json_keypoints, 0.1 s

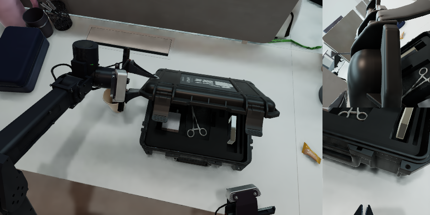R 233 -186 95, 75 29 -59, 36 -93 0, 6. L 452 80 249, 8 -99 -10, -74 1 -67, 40. Camera 146 -7 778, 42 8 -91, 19 -98 0
{"right": {"points": [142.5, -221.3, 165.3, 228.4, -174.2, 94.8, 237.7, -198.1, 94.8]}, "left": {"points": [442.5, 199.2, 260.9, 429.6, 80.4, 229.0, 474.1, 79.9, 268.9]}}

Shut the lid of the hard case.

{"right": {"points": [138.3, -220.5, 159.9, 225.2, -175.9, 89.5, 232.5, -194.6, 89.5]}, "left": {"points": [418.5, 197.3, 244.3, 408.5, 81.2, 203.1, 444.5, 76.6, 249.9]}}
